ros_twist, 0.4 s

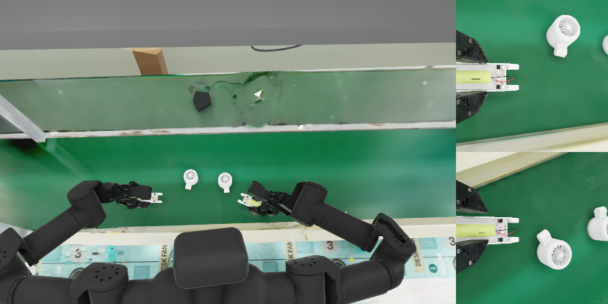R 331 -164 66, 21 41 -89, 89 -45 0, 37. L 362 262 73, 13 -35 -93, -99 5 -16, 37. Camera 25 -32 1353, 38 -3 -92, -3 -100 1

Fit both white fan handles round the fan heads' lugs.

right_twist: {linear: {x: -0.008, y: 0.092, z: -0.006}, angular: {x: 0.00, y: -0.08, z: -1.01}}
right_gripper: {position: 0.000}
left_twist: {linear: {x: -0.017, y: -0.091, z: -0.002}, angular: {x: -0.22, y: -0.12, z: 0.98}}
left_gripper: {position: 0.000}
